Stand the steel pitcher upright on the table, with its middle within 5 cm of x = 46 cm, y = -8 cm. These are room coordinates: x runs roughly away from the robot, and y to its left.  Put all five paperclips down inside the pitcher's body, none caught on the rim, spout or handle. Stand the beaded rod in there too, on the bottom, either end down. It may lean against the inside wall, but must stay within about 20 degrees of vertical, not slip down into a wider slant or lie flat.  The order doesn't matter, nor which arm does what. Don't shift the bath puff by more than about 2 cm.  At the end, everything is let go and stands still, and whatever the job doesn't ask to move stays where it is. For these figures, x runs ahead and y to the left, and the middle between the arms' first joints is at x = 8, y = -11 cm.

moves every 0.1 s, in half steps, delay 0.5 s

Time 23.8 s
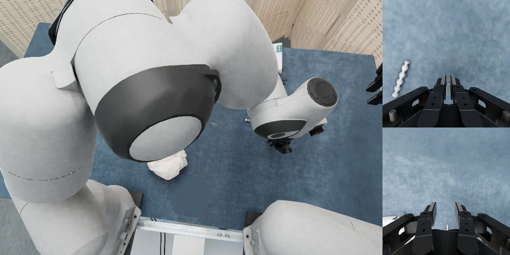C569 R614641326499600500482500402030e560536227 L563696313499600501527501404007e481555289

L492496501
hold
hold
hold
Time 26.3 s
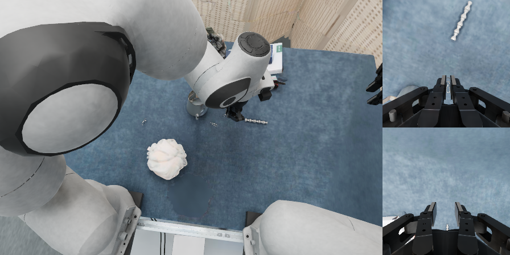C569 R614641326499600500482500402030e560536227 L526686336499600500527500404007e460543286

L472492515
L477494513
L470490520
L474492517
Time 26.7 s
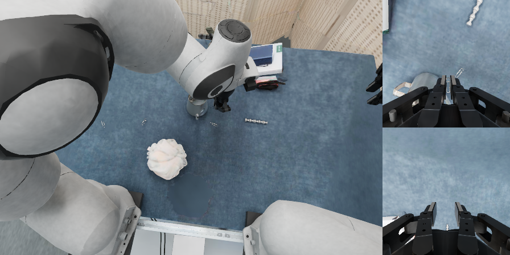C569 R614641326499600500482500402030e560536227 L514682343499600500527500404007e456541284

L483494508
L487496508
L487494510
L487496508
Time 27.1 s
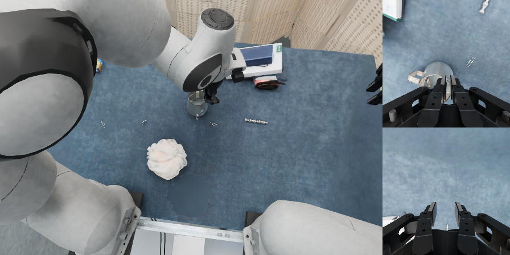C569 R614641326499600500482500402030e560536227 L509681346499600500527500404007e453540283

L489496507
L487496508
L491496505
L496498500
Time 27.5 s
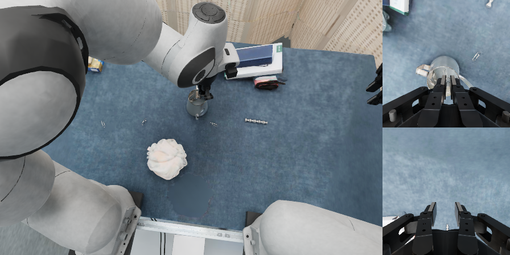C569 R614641326499600500482500402030e560536227 L506680349499600500526500404007e451539282

hold
hold
hold
hold
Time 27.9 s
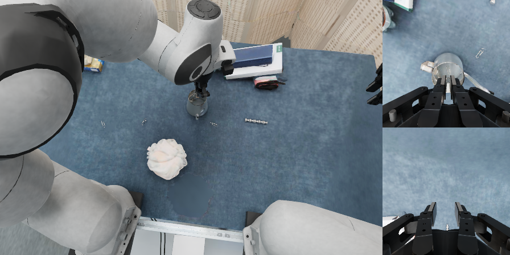C569 R614641326499600500482500402030e560536227 L503679350499600500527500404007e451539282

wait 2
L500518500
L500534500
L502548500
L502548502
R474516501500502498500 L502534502
R450532504 L500524504
R454528503 L500512504
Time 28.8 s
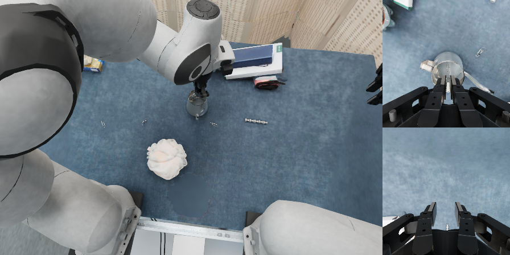C569 R614641326499600500482500402030e560536227 L503682350499600499527499404007e451539284

R460524503502502500500 L500508504
R458524503502504502500 L502506502
R436540503 L502508502
R456528505 L502508502
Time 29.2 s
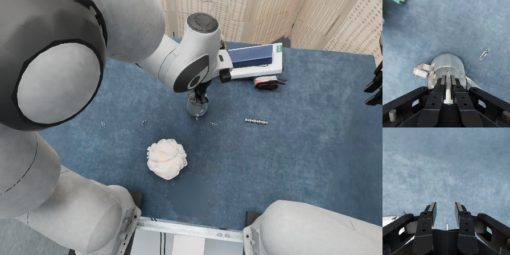C569 R611642326500600499481499402030e560536227 L503689349499600499527499404007e454542289

R464522504500504500500 L500506502
R456526503 L500504502
R434542504500502500500 L500504502
R456528505 L500504502
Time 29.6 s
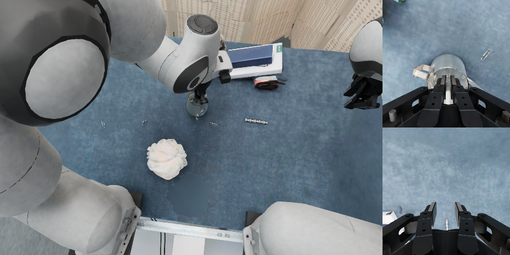C569 R601649326500600500480500402030e559537226 L503690350499600499527499404007e454542290

R464524504500504500500 L500504502500500498514
R456528505 L502502502500500498505
R434542506 L502498500
R456528505502502498500 L500498500
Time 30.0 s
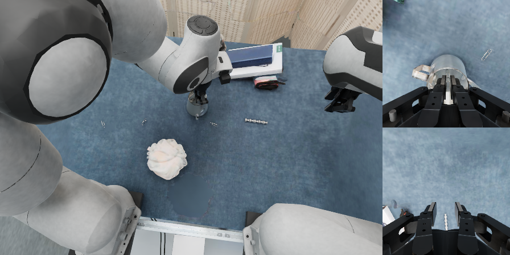C569 R589656327500600499478499402030e559536227 L503690350499600499527499404007e455543290

R464522504 L500478500
R456528505500504500500 L500458500
R434542506 L500442498
R458528505 L498464496
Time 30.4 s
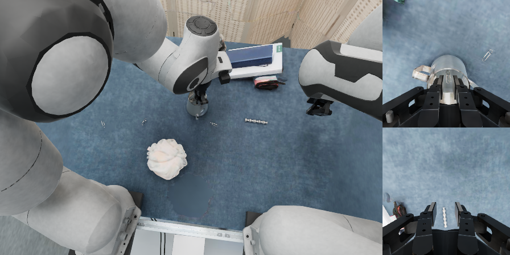C569 R581661327500600499477499403030e558536229 L503691350500600499527499404014e455543290

R464524504502502500500 L481468496
R456528503 L464460498
R432544504500504500500 L454436499
R456528505 L471456497
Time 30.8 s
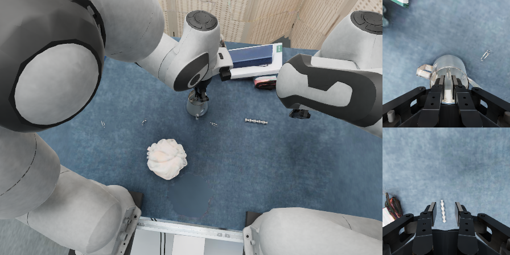C569 R572667328500600499475499403030e558536233 L503685350500600500527500404011e453541287

R466522506 L465476496
R458526505 L450484500
R434542504500502500500 L428468502
R454530505 L451472498
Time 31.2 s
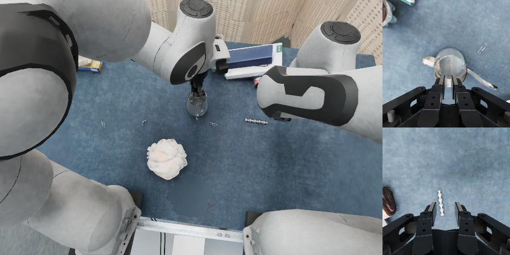C569 R560675328500600499473499404030e557535240 L497675351500600500527500404011e448538279

R464522506502504500500 L457484495500500500540
R457526507 L447490498500500500540
R436542503 L424482503500500500540
R456530505500502500500 L448484500500502500540
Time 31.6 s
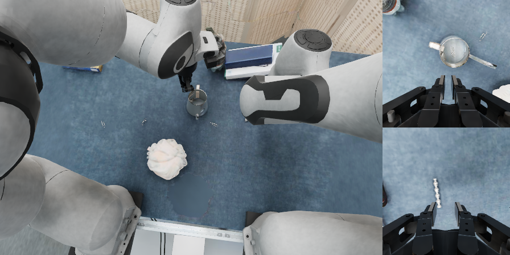C569 R550681329500600499472499404030e556536247 L488670351500600500527500404011e444536271

R467524508 L455490497500502500540
R456526505500504500500 L445494498500500500540
R434542504 L420490501500500500537
R454530505 L446490500500502500528
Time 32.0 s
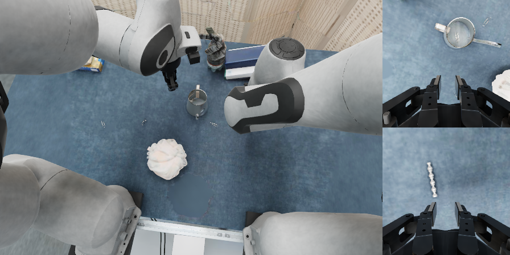C569 R540687329500600500471500404030e555537255 L476666351500600500527500404032e439535265

R465524508 L458492499500502500521
R458528505502504500500 L447492498500500502512
R436540503 L421488499
R456530503 L445490498
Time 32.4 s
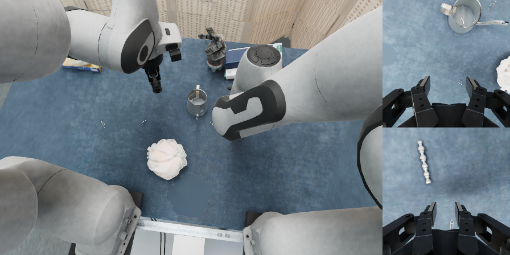C569 R531693330500600499469499405030e553539264 L464665351500600500527500404064e436534260

R491508507 L456492499
R509496505 L446492500
R504498500 L422488501
L447490498
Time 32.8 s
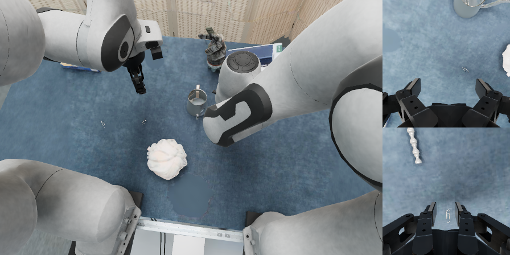C569 R523698331500600500468500405030e551542272 L455663352500600500527500404085e434534257

L457494497
L445494498
L420488501
L446490500
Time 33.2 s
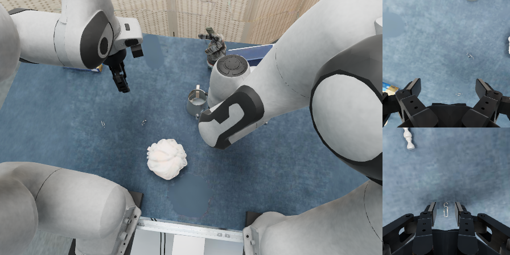C569 R520700331500600500467500406030e549544276 L441661352500600500527500404085e432535253

L458490499
L448492500
L422488501
L448492500
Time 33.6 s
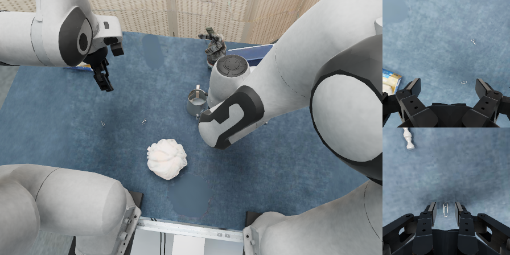C569 R520700331500600500467500406030e549544276 L432660352500600500527500404085e431535252

L458494501
L448494502
L420490501
L445492498
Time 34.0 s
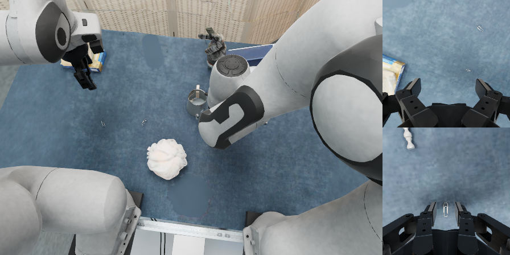C569 R520700331500600500467500406030e549544276 L418658352500600500527500404085e430535251

L458494501
L448492502
L426490502
L446492500
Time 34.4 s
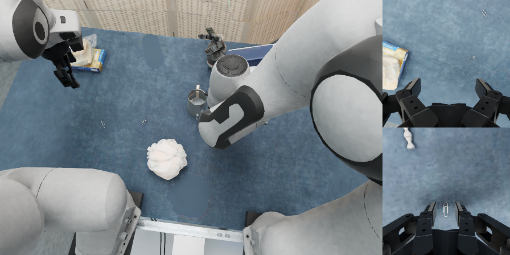C569 R520700331500600500467500406030e549544276 L406656352500600500527500404085e429535252

L468496502
L470496501
L462496500
L468496500
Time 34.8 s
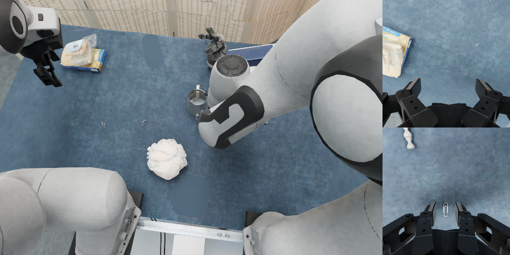C569 R520700331500600500467500406030e549544276 L397655353500600500527500404085e428535253

L482498500
L484498500
L484496500
L484498500
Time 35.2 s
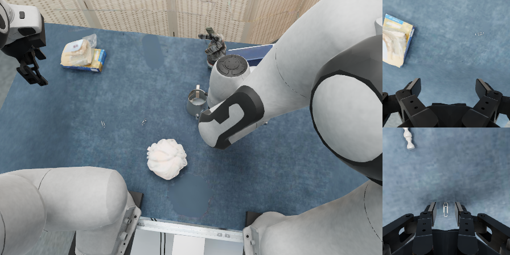C569 R520700331500600500467500406030e549544276 L388654353500600500527500404085e427535255

L486498502
L486498500
L490498499
hold
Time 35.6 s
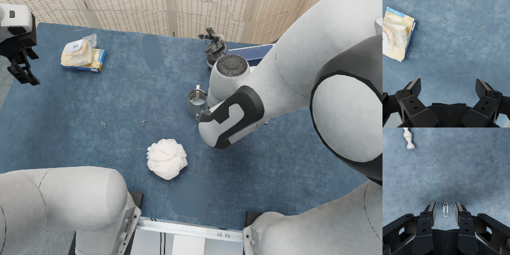C569 R520700331500600500467500406030e549544276 L383653353499600500527500404085e427535257

hold
hold
hold
R500506500
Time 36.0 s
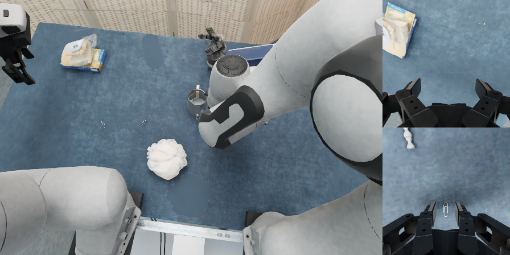C569 R520700331500600500467500406030e549544276 L381653353499600500527500404085e426535258

R498512500
R498516500
R498514504500500500488
R500510504500500500488
R500506502500500500490
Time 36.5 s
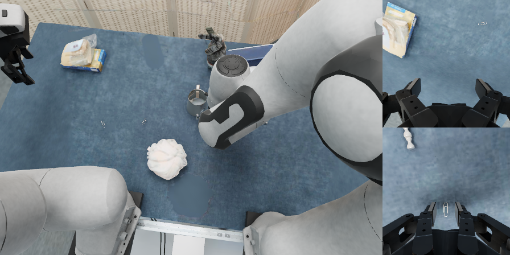C569 R520700331500600500467500406030e549545276 L381653353500600500527500404085e426535258

R500508500
R498508502
R500508502
R500500500
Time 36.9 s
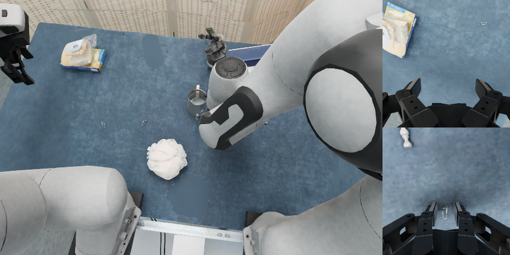C569 R520702331500600500467500406023e549546278 L381653353500600500527500404085e426535258

hold
hold
hold
R500502500500500500482
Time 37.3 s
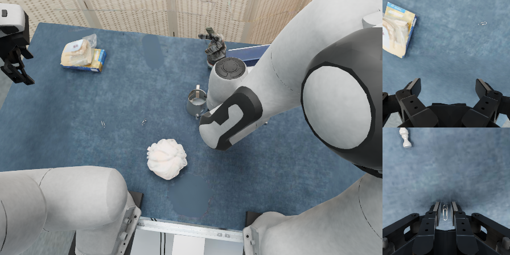C569 R520703331500600500467500406018e549546279 L381653353500600500527500404085e427535258

R500502500500500500482
R500502500500500500485
R500504500500500500493
R496474504500494500493
R493444507500490500493
R488424516500478500493
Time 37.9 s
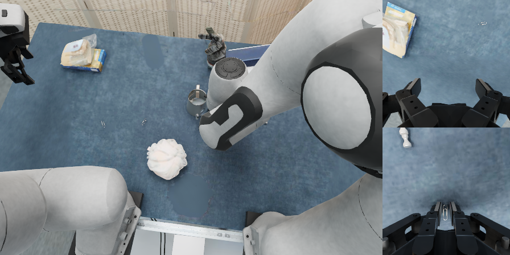C569 R520703331500600500467500406007e549546279 L381653353500600500527500404085e427535258

R486430516498466500493
R480448520498462500493
R481448526498464500493
R477452529500464500493
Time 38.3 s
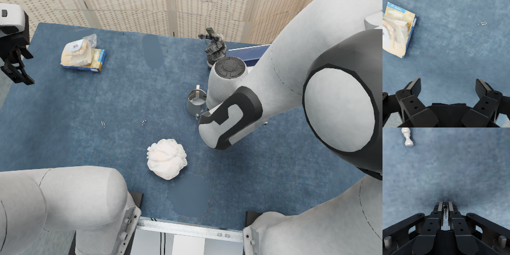C569 R519698332500600500471500404007e549544275 L381653353500600500527500404085e427535258

R473460529498464500493
R470478534498466500493
R472488533498470500493
R477494529500478500493
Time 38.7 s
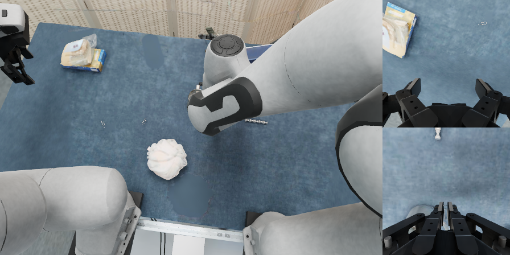C569 R515685337501600500497500400007e550540266 L381653353500600500527500404085e427535258

R484498522500484500493
R486500518500486500493
R486504516498488500493
R487504514498490500493
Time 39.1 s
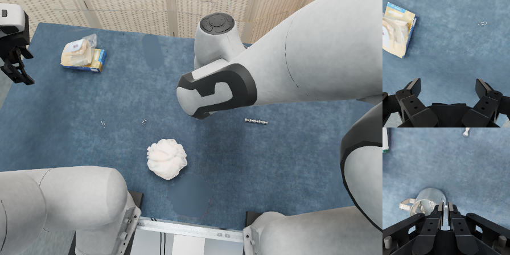C569 R510679342500600500520500402007e550540264 L381653353500600500527500404085e427535258

R489500513500492500493
R491500511500492500493
R491502511500490500493
R491502511500492500493
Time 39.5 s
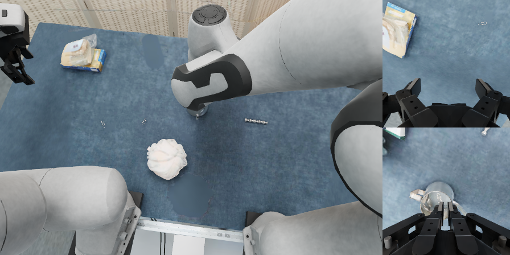C569 R506679346500600500531500405007e549541268 L381653353500600500527500404085e427535258

R495502509
hold
hold
hold
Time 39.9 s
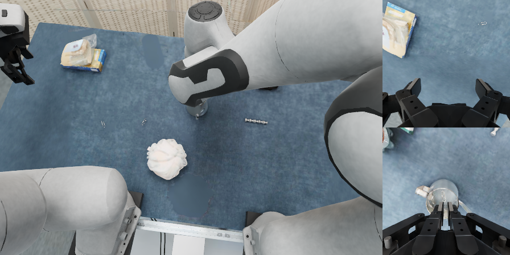C569 R504679349500600500538500408007e549542270 L381653353500600500527500404085e427535258

hold
R500516500
R502534500
R502544502
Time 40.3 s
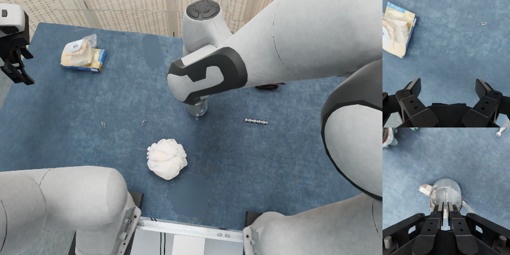C569 R503679350500600500540500408007e549543272 L381653353500600500527500404085e427535258

R502542502500500500493
R500528502
R498522502
R498516502
R500512502
R500504502
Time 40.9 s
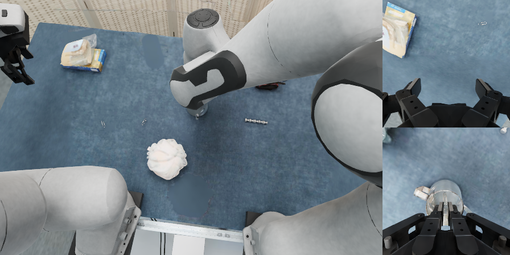C569 R504686349500600499540499408007e549545276 L381653353500600500527500404085e427535258

hold
R500500502500500500514
R500500502500500500505
R500468500500500500505
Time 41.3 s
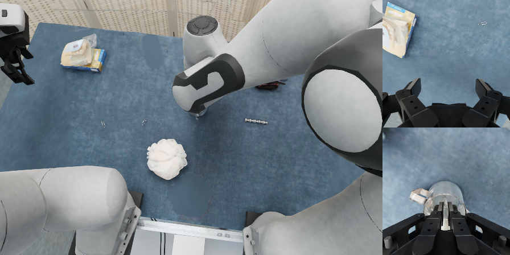C569 R504691349500600499540499408007e548547280 L381653353500600500527500404085e427535258

R500436500
R485428496500492500500
R473446491498484500500
R450494488498474500500
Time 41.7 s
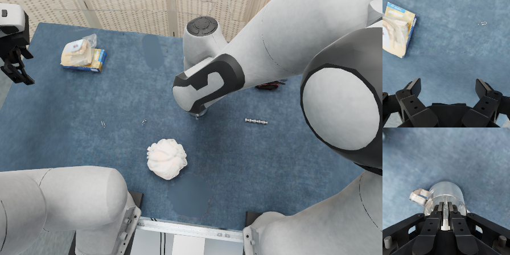C569 R504691350500600499540499408011e548546279 L381653353500600500527500404085e427535258

R439512491498466500500
R457516493500478500500
R459514495500480500518
R453512495500470500518
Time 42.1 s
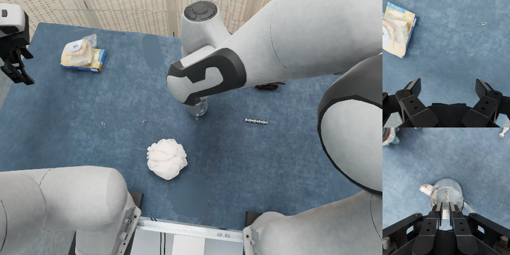C569 R501679349501600500545500411012e548543273 L381653353500600500527500404085e427535258

R453512493498478502516
R451514494498478500507
R455512497500470500500
R455512493500478500500
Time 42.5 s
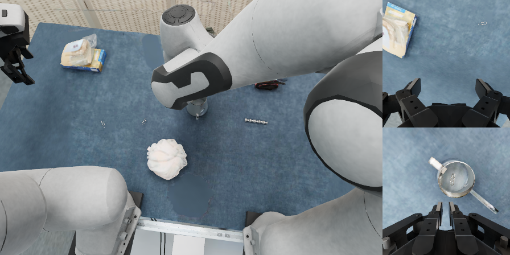C569 R491681347501600499560499420013e546545275 L381653353500600500527500404085e427535258

R453514491500478500500
R453514495500470500500
R455512493498480500500
R453514491498478500500
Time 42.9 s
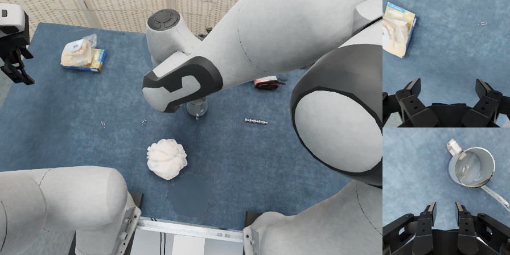C569 R480684346501600500576499436030e543548280 L381653353500600500527500404085e427535258

R451512498502468500500
R455512493500478500500
R453516491498480500500
R453512497500470500500
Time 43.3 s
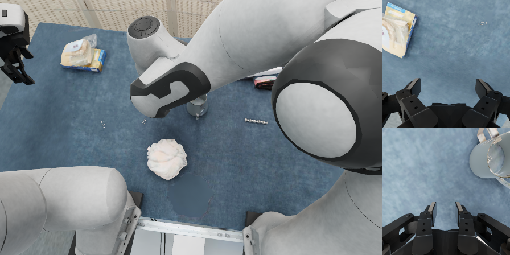C569 R470687343500600499586499449030e540551284 L381653353500600500527500404085e427535258

R457510495500478500500
R450514490500478498500
R449512496500470500500
R455512495498478500500
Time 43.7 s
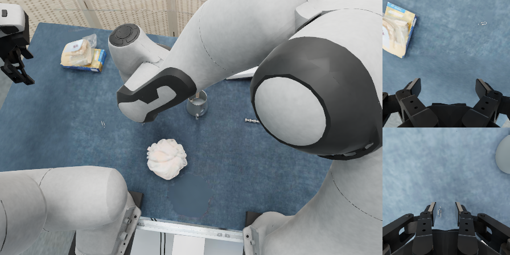C569 R462689342500600499593500464030e536555288 L381653353500600500527500404085e427535258

R455514493498478500500
R451512496502468500500
R455510493500478500500
R451516492498480498500
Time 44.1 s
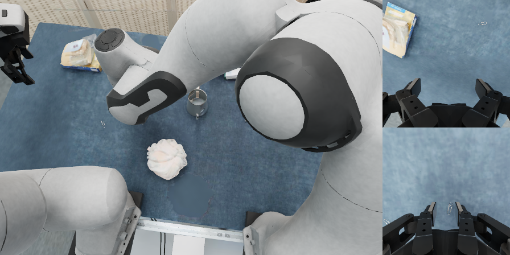C569 R452691341501600500599499483030e532559291 L381653353500600500527500404085e427535258

R449512498500470500500
R455510495500478500500
R459512491500480500500
R464508500500478500500
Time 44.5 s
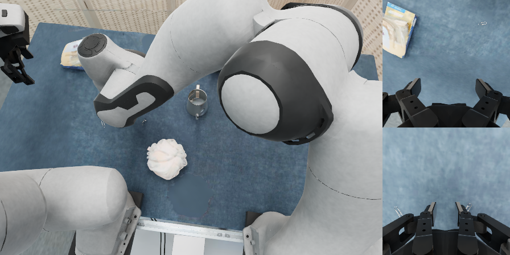C569 R440695338500600499600500503030e527565294 L381653353500600500527500404085e427535258

R455512497498478500500
R471510495498488498500
R480502498500490500500
R482500500500488500500
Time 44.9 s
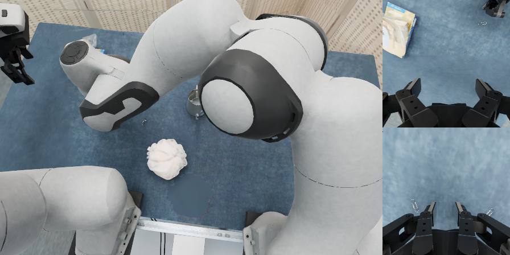C569 R433697337501600500598499519030e522571296 L381653353500600500527500404085e427535258

R477506495500488500500
R479508496500490500500
R486502500500492500500
R488500501500492500500
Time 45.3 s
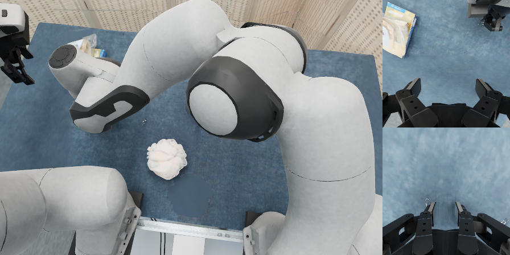C569 R426699336501600499595499531030e518576297 L381653353500600500527500404085e427535258

R484502498500492500500
R484504498498492500500
R490502499
R496500502
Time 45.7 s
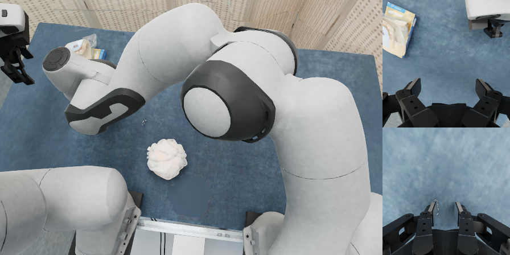C569 R422700336501600500592499538030e517578298 L381653353500600500527500404085e427535258

hold
hold
hold
R496502496
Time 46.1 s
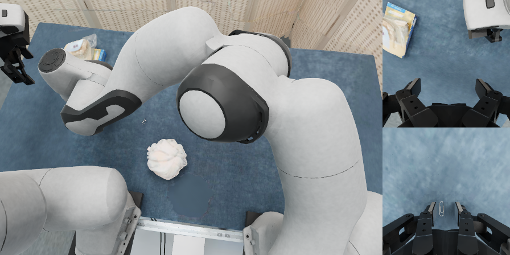C569 R419701336501600499590499543030e515580298 L381653353500600500527500404085e427535258

R493508495500498502500
R491510495
R494508499
R498504500502500500488
R498502502502500500488
R498506502500500500491
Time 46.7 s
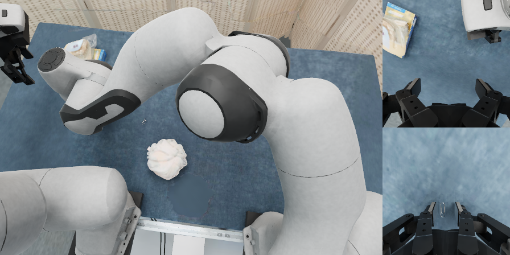C569 R419701335501600499590500544030e515580298 L381653353500600500527500404085e427535258

R498506502
R498506502
R500506502
R500508502
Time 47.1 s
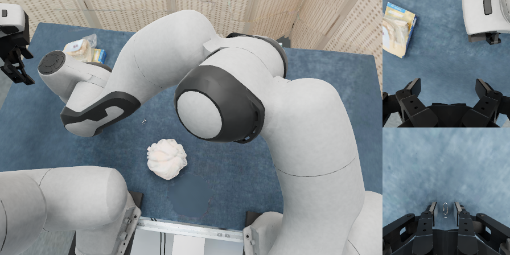C569 R418703334500600499590500544023e514581298 L381653353500600500527500404085e427535258

R500510502
R500500500
hold
hold
